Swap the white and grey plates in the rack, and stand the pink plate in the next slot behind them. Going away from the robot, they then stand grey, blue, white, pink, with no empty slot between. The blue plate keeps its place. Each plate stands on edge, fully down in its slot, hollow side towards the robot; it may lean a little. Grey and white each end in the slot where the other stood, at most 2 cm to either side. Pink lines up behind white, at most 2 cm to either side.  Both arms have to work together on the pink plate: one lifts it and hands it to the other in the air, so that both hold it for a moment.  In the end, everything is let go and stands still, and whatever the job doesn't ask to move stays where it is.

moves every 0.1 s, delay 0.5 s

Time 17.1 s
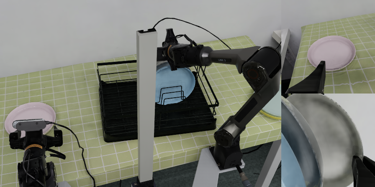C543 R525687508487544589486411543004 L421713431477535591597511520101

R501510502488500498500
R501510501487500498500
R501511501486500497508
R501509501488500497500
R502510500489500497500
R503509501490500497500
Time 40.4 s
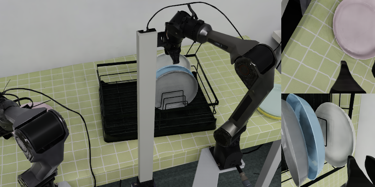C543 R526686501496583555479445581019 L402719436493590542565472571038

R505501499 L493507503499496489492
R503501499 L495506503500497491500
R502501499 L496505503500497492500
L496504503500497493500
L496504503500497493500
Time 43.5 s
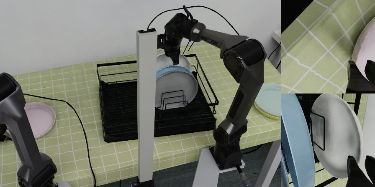C543 R527695507498584554479447582019 L391736444519591537536458584020

R497503503 L503506499
R498503503 L503504499
R499501502 L503504498
L503504498
L503504498
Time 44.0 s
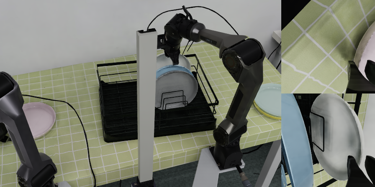C543 R527696508498584554479447582019 L392739445519591537536458584020

L502503499
hold
hold
hold
hold
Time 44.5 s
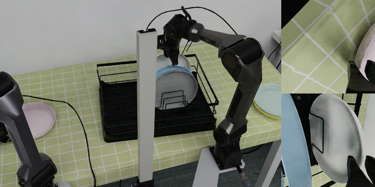C543 R527697508497584554479447582019 L392739445519591537536459584020

R499500499 L500500500500500500480
R500501499 L500500500500500500480
R500501498501500500494 L500500500500500500493
R500501498501500500494
R500502497500500500484
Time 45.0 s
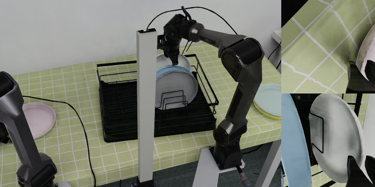C543 R527697509497584554479447582019 L392740445518591537536459584020

R499501497500500501487
R500502496499500500490
R500502496499498499490
R500502496499498499490
R500492496506498500491 L502487501
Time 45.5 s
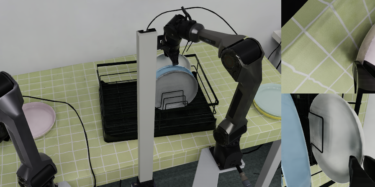C543 R527697509497583555479446581011 L392740445518591537536459584004

R500483496512497501491 L503473502501501501497
R501480498516498502491 L508461505504503504497
R501478500518498502491 L512454510507505507497
R500477502519498502491 L515453512509506508497
R500474503519498503492 L516453513510506509497
R500472504520498503493 L517453513510506509497
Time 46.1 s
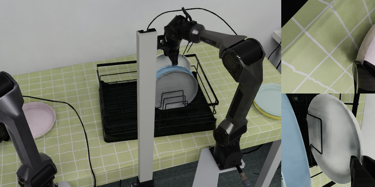C543 R527696508496581558481442579010 L393738445518592536536460584004

R499473503519498504493 L517454512510506509497
R498472503520498505494 L519455514511507510497
R497471503521498505494 L520455516512508511497
R497473503518498505495 L517462514511507510497
R496464503515498506495 L519463515512507511497
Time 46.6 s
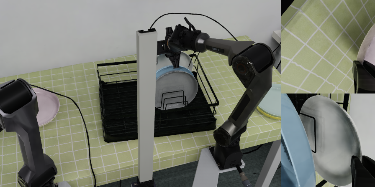C543 R528692508494568573480427566007 L398722449511589545547456576004

R496456504512499506496 L521463517514508513497
R496448504509499505496 L522464520516508515497
R496441504507500505497 L522467520517507515497
R497452503504500504497 L515476514513504511497
R498459495502501504497 L516477514514505511497
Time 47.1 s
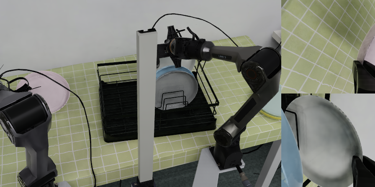C543 R528686509491550586479415547004 L407709453507584554561453564004

R499464488501502503498 L519475516515506513497
R499474476501502503498 L523472519517508515497
R499484468501502504498 L523470520519507515497
R500490476501502505498 L513475515515504510497
R502501484502502504498 L512475514515503509497
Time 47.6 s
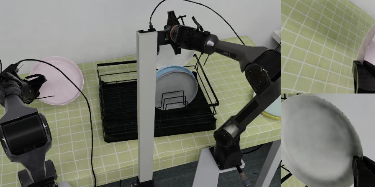C543 R526670510488544589479411541003 L417700460502574567576455547004

R503507491502502504498 L512475514514504508497
R503509492502502504498 L514474514514504509497
R502503495502502504498 L508477511512502506497
R501495498503502504498 L507478510511502505497
R502491500503502504498 L507479509511502504497
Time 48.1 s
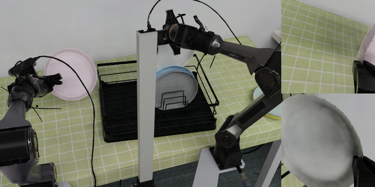C543 R525666501487545589479411542003 L426696465499563578587463531004

R502490501502502504498 L508479509511502503497
R502491501502502504498 L507479509510502503497
R502491501502502504498 L507480509510502502497
R502492501502502503498 L507480508509502502497
R501493501501501502498 L507480509509502502497
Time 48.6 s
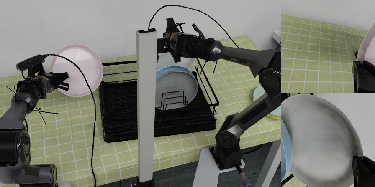C543 R525671498488544589479411541003 L431692468499556583593470522004

R500495500 L506483508508501502497
R499497500 L505484507507501501497
L504485506506500499497
L503486505506500499497
L503487504505500498497
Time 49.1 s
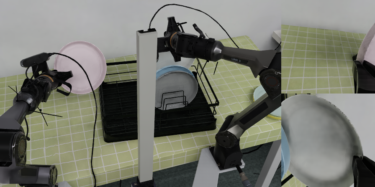C543 R526670499488543590481410541003 L433690470499551586595473517004

L503487504505501498497
L503488504505501498497
L503489503504501499497
L501491502503500499497
L500493502
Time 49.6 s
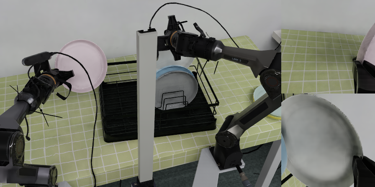C543 R526668499488542590482410540003 L434689471497549587595475517004

L500494501
L500495501
L500497500
hold
hold
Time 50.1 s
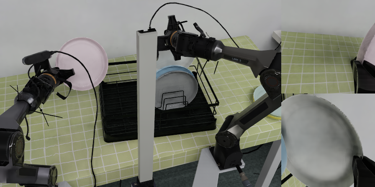C543 R526669499488542590482410540003 L434687472499546589595473515004

hold
R500501497500501503508
R501503495499502506500
R502504494499503507500
R503507495499503505500
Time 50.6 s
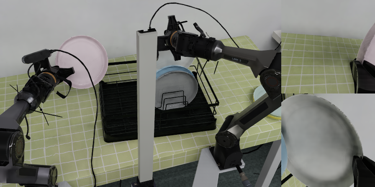C543 R526669499488543590482410540003 L434686472499546589595473515004

R503509496499502503500
R503509497
R503508497
R502508497
R502508497
R503508497
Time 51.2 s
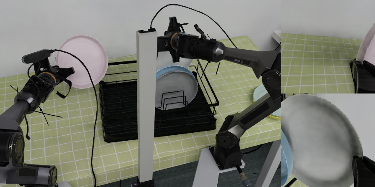C543 R525670497486543589489410542003 L435686472499545589595473515004

R503508497
R503508497
R502508497
R502509498
R502509498
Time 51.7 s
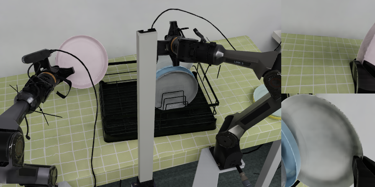C543 R525673495486544589490410543003 L435686472499545589595473515004

R502510498
R502511498
R502510498
R502511498
R502512499
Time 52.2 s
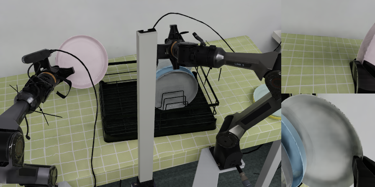C543 R526675495486543589490410542003 L435686472499545589595473515004

R502511499
R501512499
R501512499
R500512499
R500512499
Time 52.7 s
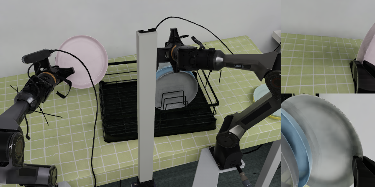C543 R526678494487543590490410542004 L434686472499545589595473515004

R500513499
R499513499
R499514499
R499515500
R499515500
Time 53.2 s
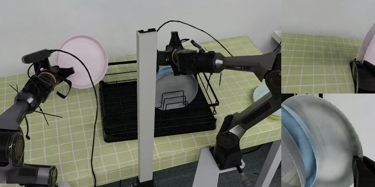C543 R527681494487542590491409541004 L434686472499545589595473515004

R499515500
R500515500
R500514499
R500512499
R500509500
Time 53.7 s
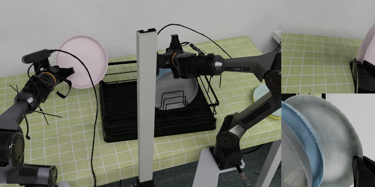C543 R526684494486542590491409541004 L434686472499545589595473515004

R500508500
R500507500
R500507499
R500506500
R500504500
